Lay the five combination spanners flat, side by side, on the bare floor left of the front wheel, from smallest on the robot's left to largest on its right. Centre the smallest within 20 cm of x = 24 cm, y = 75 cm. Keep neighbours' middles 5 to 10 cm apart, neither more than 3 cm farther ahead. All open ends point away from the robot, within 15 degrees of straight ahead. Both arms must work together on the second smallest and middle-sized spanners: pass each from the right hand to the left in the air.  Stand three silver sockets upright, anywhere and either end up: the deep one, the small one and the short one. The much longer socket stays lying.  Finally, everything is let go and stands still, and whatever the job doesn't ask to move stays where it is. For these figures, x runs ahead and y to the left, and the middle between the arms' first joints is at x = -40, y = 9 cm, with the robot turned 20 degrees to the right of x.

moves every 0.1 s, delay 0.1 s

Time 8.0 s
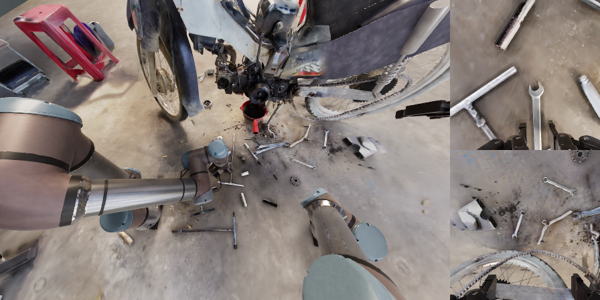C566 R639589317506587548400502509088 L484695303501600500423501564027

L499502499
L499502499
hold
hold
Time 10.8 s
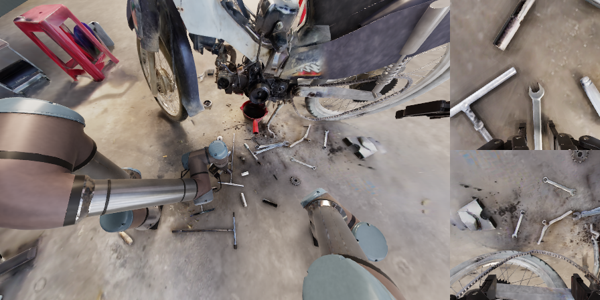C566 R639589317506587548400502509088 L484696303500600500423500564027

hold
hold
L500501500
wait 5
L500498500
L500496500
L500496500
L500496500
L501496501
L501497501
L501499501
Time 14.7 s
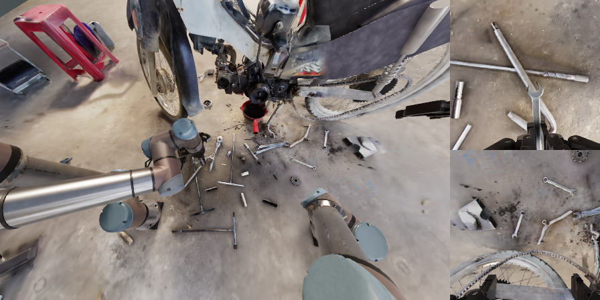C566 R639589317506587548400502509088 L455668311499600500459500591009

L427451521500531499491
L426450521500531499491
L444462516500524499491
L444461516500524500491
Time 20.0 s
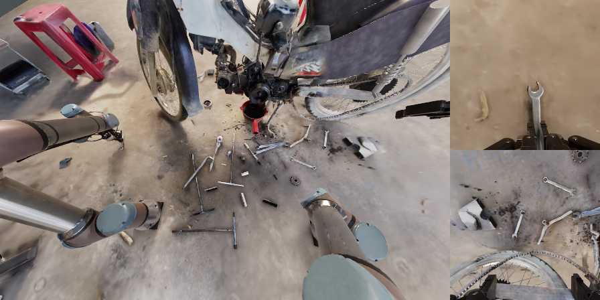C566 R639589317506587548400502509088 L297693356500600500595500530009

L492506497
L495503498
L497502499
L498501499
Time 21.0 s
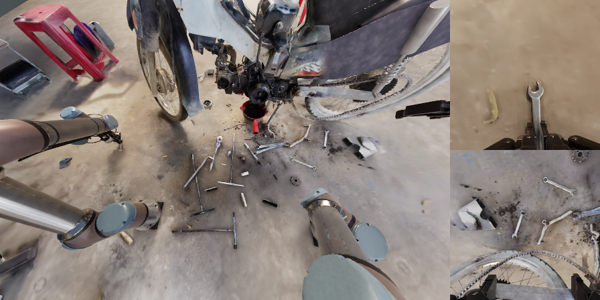C566 R639589317506587548400502509088 L294695355500600500596500528009

L501499501500500500521
L501499501500500500521
L501499500500500500521
L503485497500500500514
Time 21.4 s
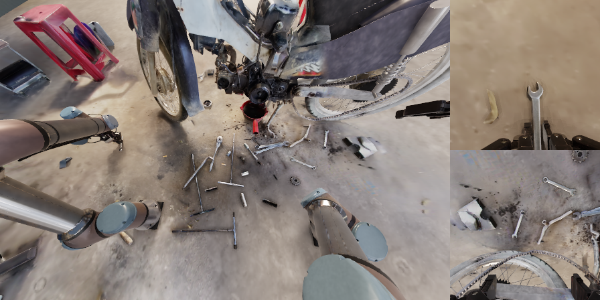C566 R639589317506587548400502509088 L294695355500600500596500528022

L506472495499499500500
L520459482497497499500
L534450470496494499500
L546446459494492498500
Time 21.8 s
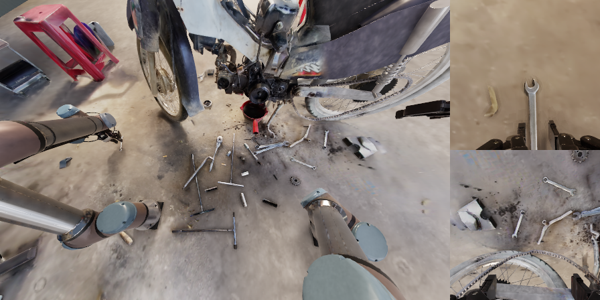C566 R639589317506587548400502509088 L296689353500600499596500529029

L554446450493491498500
L543459459494493498506
L546460457494492498506
L548459456494492497506
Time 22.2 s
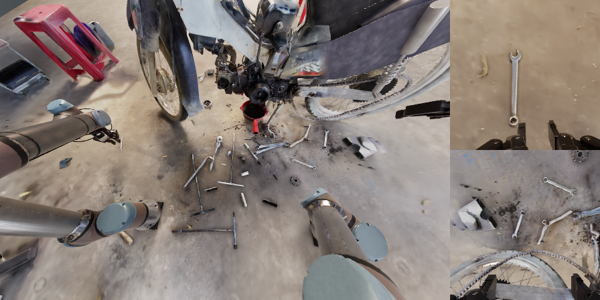C566 R639589317506587548400502509088 L307677344502600494593500536029

L554455451493491497508
L558451447492490497500
L545462458494492498500
L546461457494492497500
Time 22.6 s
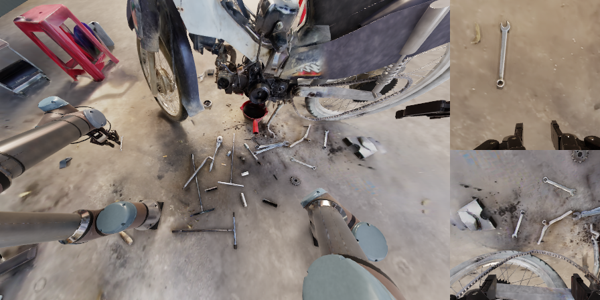C566 R639589317506587548400502509088 L320666333505599489591500542036

L548460455494492497500
L554455451493491496500
L558451447493491496500
L545462458494493497505
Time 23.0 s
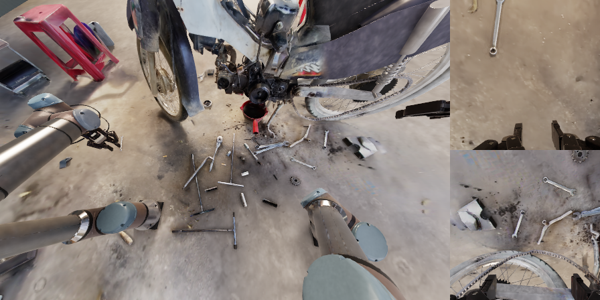C566 R639589317506587548400502509088 L332656323509598485587500549037

L546461457494492497505
L548460456494492497506
L554455451493491496507
L558451447493490496500
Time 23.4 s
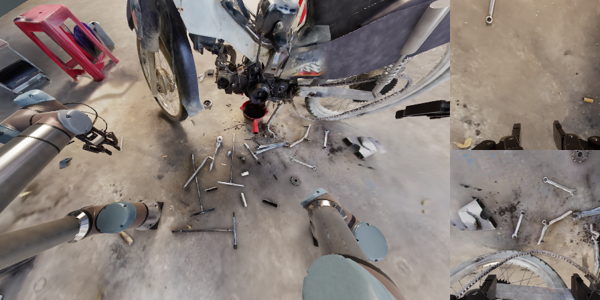C566 R639589317506587548400502509088 L346644312513597480583500555043

L545462459495492497500
L546460458495492496500
L548459457495492496500
L553454453494491495500
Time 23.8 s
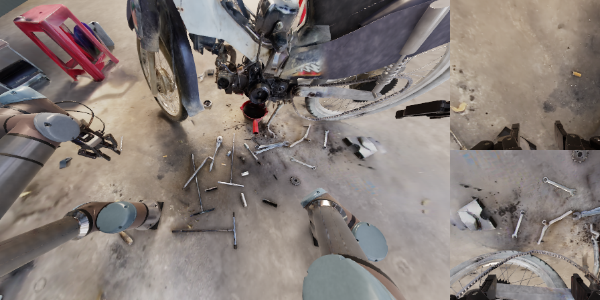C566 R639589317506587548400502509088 L358634301518596477579500561044

L557450449494490495500
L544461460495493496505
L540465463495493497505
L536469467496494497505
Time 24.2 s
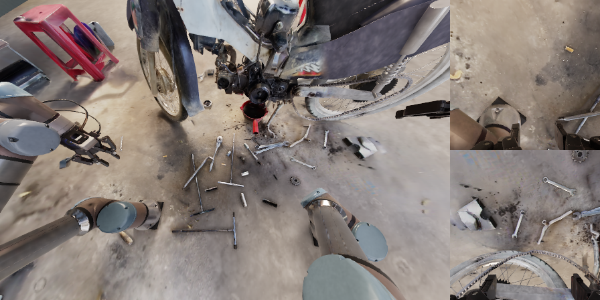C566 R639589317506587548400502509088 L371623291524594474575500567044

L526477476497496498505
L518485484498497498500
L510491491
L505496495
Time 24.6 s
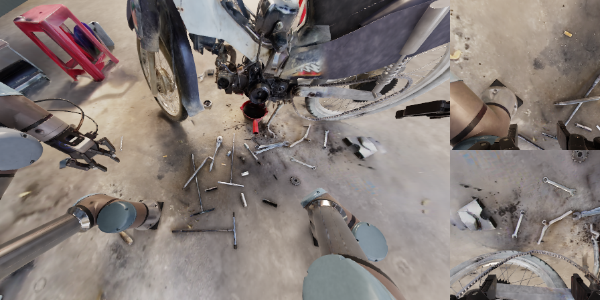C566 R639589317506587548400502509088 L377618286526593473572500569050

L502498498
hold
hold
hold
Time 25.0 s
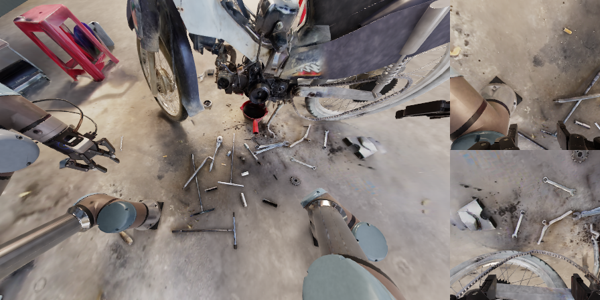C566 R639589317506587548400502509088 L378618285527592472572500569050

hold
R500500500500500500460
R500500500500500500460
R500500500500500500460
hold
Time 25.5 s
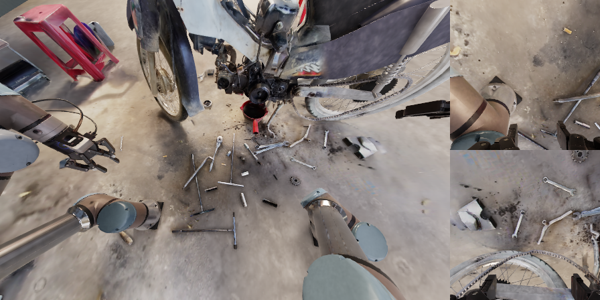C566 R639589317506587548400502509084 L378618285527592472572500569050

R500500500500500500460
R500500500500500500465
R500500500500500500480
R500500500500500500480
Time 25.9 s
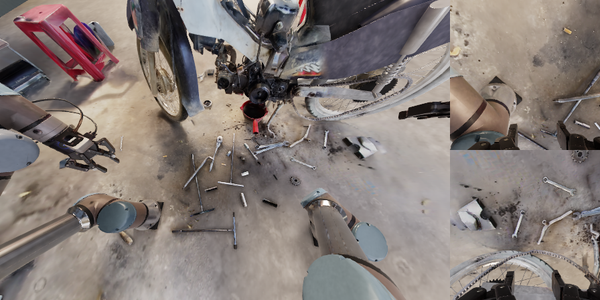C566 R639589317506587548400502509046 L378618285527592472572500569050

R500500500500500500484
R500500500500500500494
R499509504498497499500
R495535514494487498500
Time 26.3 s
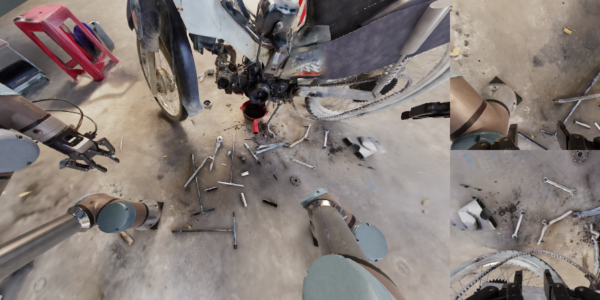C566 R639589317506587548400502509028 L377618285527592472572500569050

R486574527487473495500
R469620538480457493500
R471607532482462493500
R450636530478451491500
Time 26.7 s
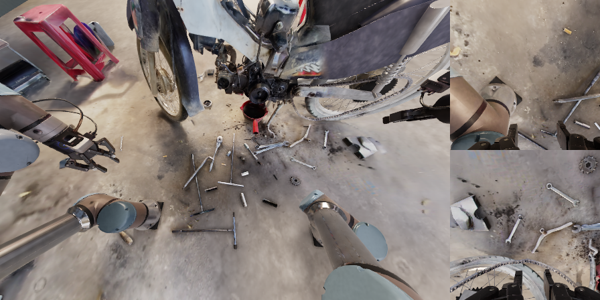C566 R636603323501591541401505490028 L377618285527592472572500569050

R458604519484463493500
R438630510480453491500
R450600504485464493500
R433622492482454491500
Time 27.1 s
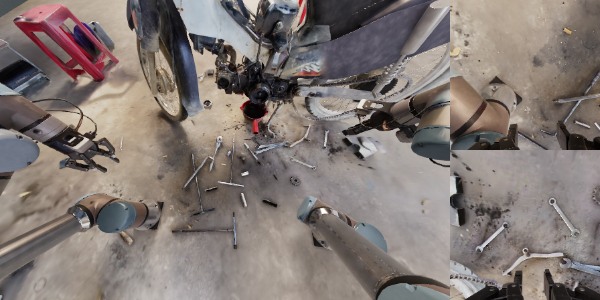C566 R624636328495597524413508451028 L377618285527592472572500569050

R448592490486464493500
R438605477484458492500
R438603468484457492500
R446589467486462493500
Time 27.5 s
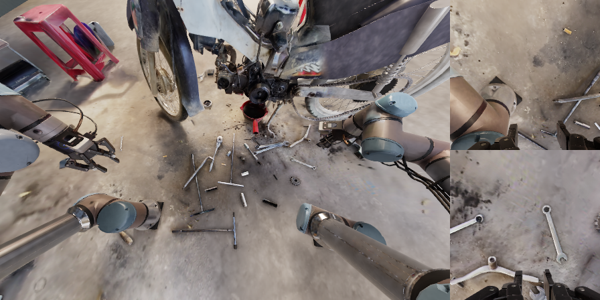C566 R611657326496599511432505427028 L377618285527592472572500569050

R460565473489472495500
R476540481493482497500
R487521489496491498500
R494510494498495499500
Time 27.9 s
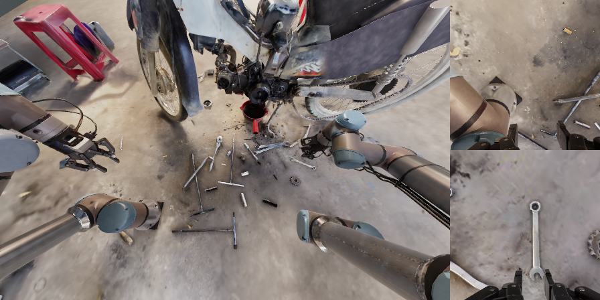C566 R601675319499600501453500412028 L377618285527592472572500569050

R497505497
R499503498
R499502499
hold
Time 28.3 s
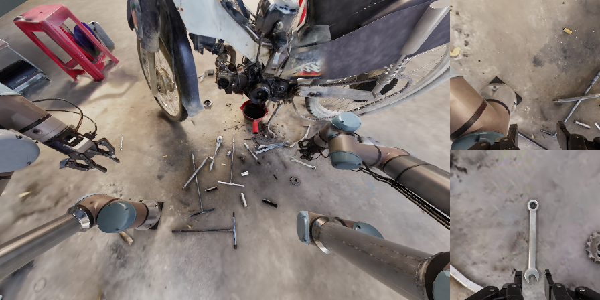C566 R600677318500600500456500410028 L377618285527592472572500569050

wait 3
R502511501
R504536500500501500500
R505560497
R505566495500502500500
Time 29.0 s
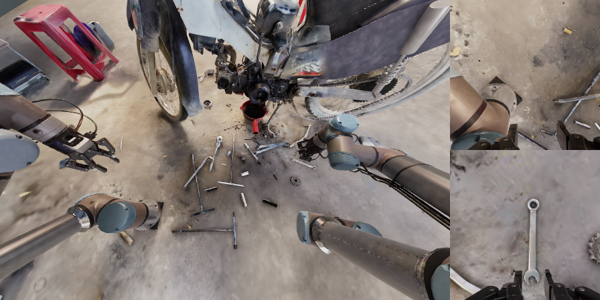C566 R600680318500600500456500410028 L377618285527592472572500569050

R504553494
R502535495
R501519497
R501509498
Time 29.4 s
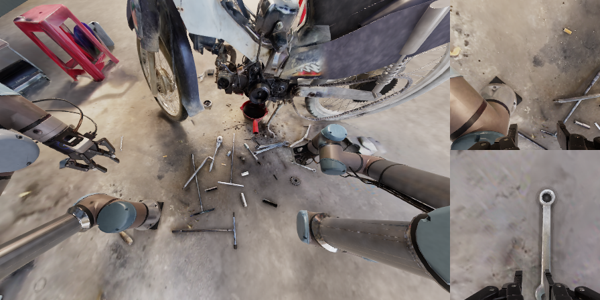C566 R601694317500600500455500411028 L377618285527592472572500569050

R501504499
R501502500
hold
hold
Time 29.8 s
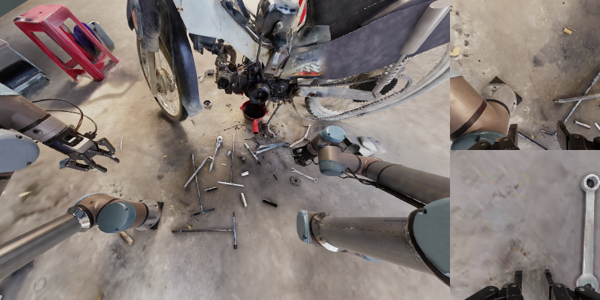C566 R601695317500600500454500411028 L377618285527592472572500569050

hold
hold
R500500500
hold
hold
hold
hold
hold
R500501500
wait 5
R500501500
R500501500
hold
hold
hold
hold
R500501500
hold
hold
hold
